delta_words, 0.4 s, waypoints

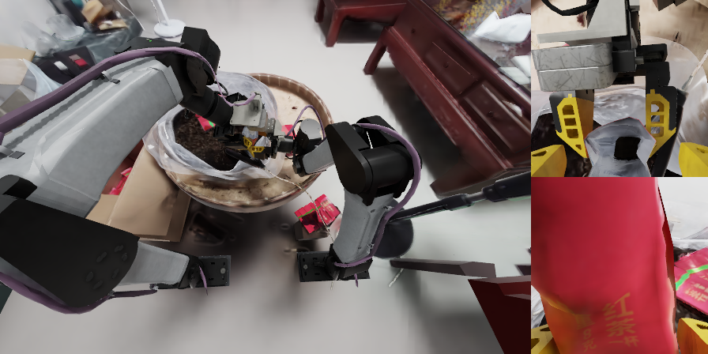R -35 426 334, -99 -2 13, 14 -21 97, 56. L -37 344 299, 57 80 19, -15 33 -93, 62. Camera 981, 2 91 42, 100 -2 0

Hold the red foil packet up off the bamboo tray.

R right 1 up 1 tipaway 0 close 5 L down 21 away 7 tipaway 0 open 1
